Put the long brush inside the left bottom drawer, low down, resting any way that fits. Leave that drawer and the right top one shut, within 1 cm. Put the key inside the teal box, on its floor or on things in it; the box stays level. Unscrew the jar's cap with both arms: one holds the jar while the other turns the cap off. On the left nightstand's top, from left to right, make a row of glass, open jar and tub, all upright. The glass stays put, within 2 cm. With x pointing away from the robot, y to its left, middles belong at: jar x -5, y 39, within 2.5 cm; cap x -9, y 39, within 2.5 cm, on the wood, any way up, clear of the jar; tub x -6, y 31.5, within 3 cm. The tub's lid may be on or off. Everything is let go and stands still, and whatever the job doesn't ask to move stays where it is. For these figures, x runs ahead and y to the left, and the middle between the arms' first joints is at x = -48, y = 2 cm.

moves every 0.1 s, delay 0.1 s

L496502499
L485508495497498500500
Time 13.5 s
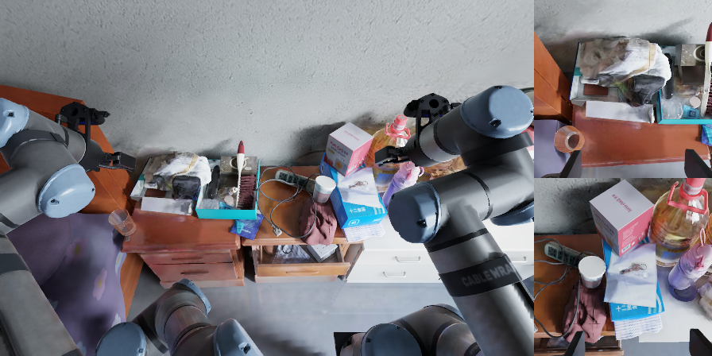C550 R580630369498587549600502499087 L402633372503587549600499495088

L469518489493496499500
L451529479489494497500
L434540467485492495500
L422549453482490492500
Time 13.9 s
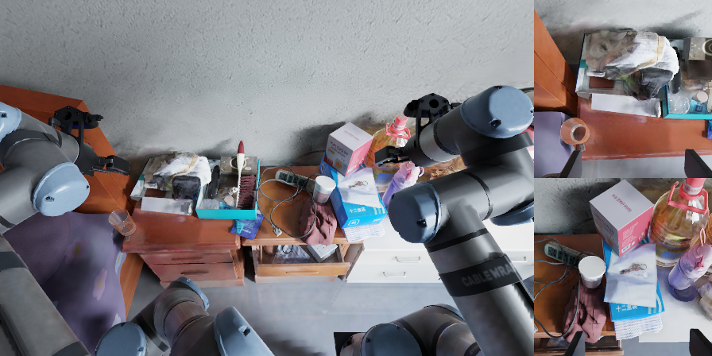C550 R580630369498587549600502499087 L396636369502589545600499498088

L415555437480489489500
L415558422480488485500
L436545436485491487500
L443544426487490483500
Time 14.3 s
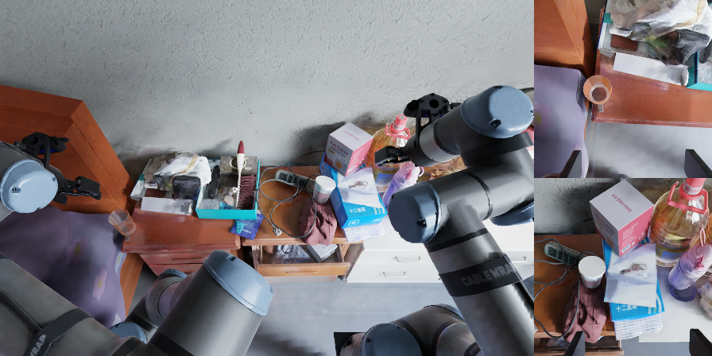C550 R580630369498587549600502499087 L374650353508595529599489509088

L452541419489490480500
L458541408492490475500
L467538401495489472500
L479533401500489471500
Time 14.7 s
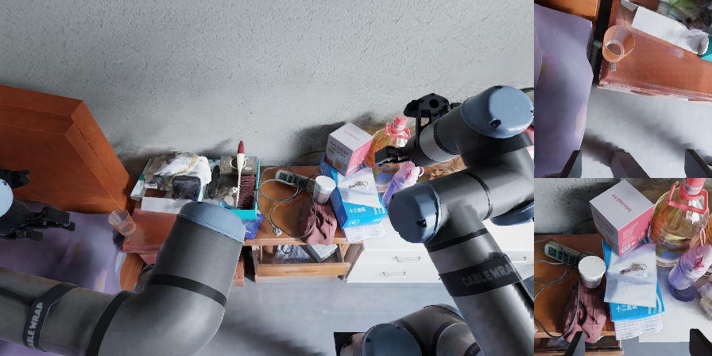C550 R580630369498587549600502499087 L364659336519595523596476518088

L490526407505489471500
L500519416509490473500
L506512428512490476500
L510507441514491480500
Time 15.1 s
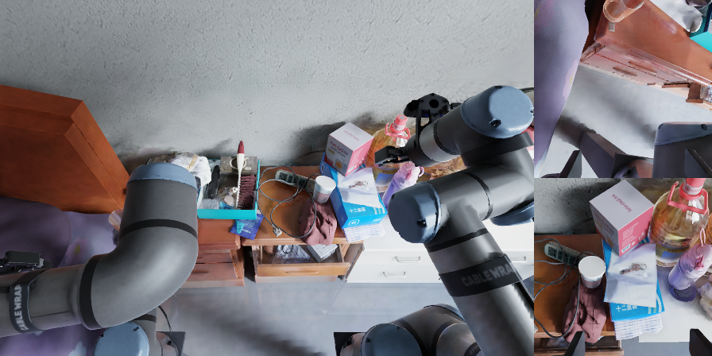C550 R580630369498587549600502499087 L361666313539588527585454525088

L511503454513493484500
L509501468511494489500
L506500480507496493500
L504500489504498496500
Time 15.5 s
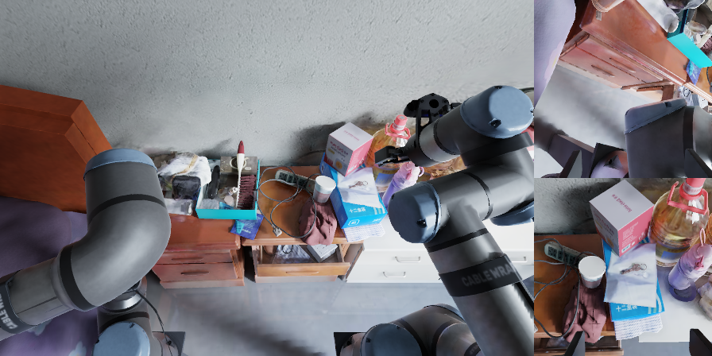C550 R580630369498587549600502499087 L364667301548578539576440525088

L502500494502499498500
L501500497
hold
hold
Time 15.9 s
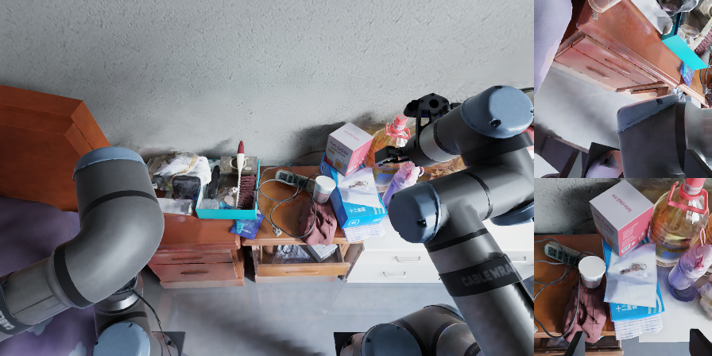C550 R580630369498587549600502499087 L364667299550576542575438524088

hold
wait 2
R500500500500500500460
R500500500500500500460
R500500500500500500460
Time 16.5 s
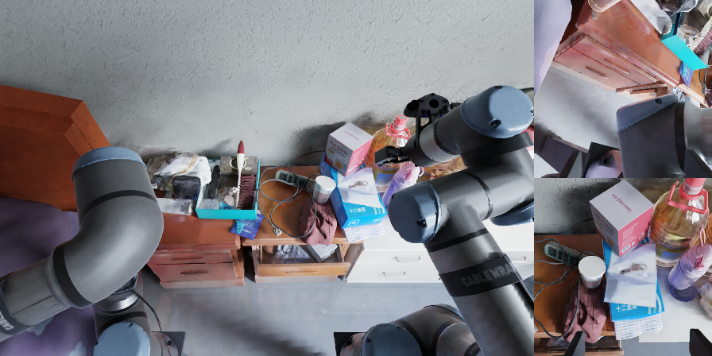C550 R580630369498587549600502499087 L364667299550576542575438524088

hold
R500500500500500500460
R500500500500500500473
R500500500500500500488
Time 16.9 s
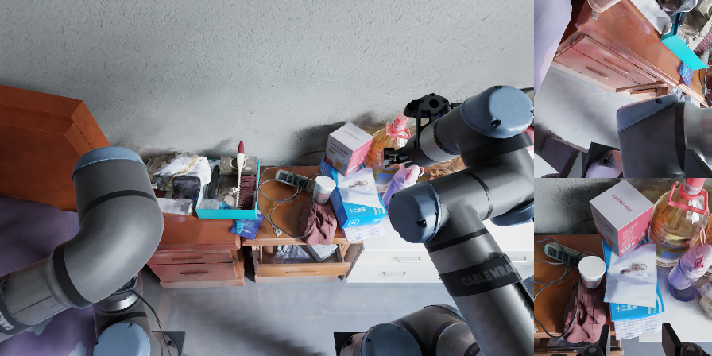C550 R580630369498587549600502499047 L364667299550576542575438524088

R500500500500500500488
R500500500500500500492
hold
hold
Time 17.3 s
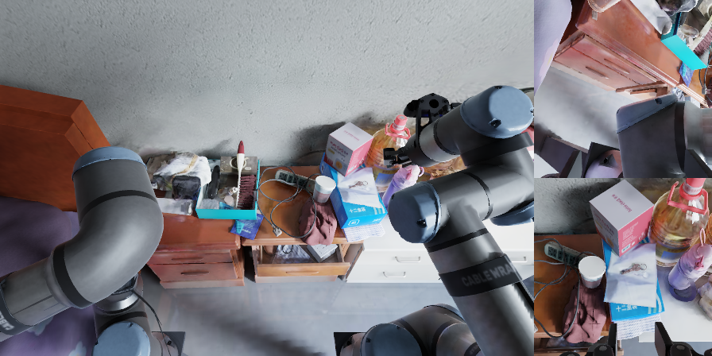C550 R580630369498587549600502499035 L364667299550576542575438524088

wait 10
R500501501500501500500
R499503505499503502500
R499507510498507504500
R498511517496512507500
R497516524494518509500
